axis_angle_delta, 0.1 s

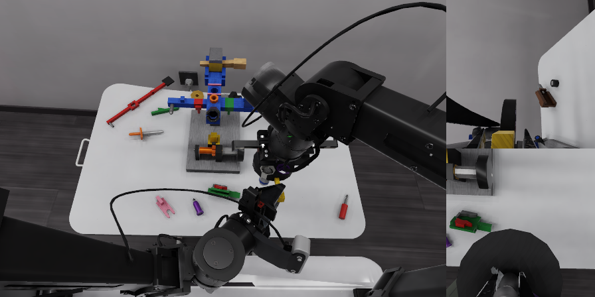R 250 -111 219, 24 1 -97, 3 -100 0, 14. L 175 -110 219, 71 -68 -20, -28 -2 -96, 29. Camera 0 -1 700, 48 -2 -88, 1 -100 3

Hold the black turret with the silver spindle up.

right position: 0.0 0.0 0.0; gripper: 0.0
left position: 0.2 -0.3 0.0; rotation: 0.77 -0.59 -0.25 0.4; gripper: 2.9
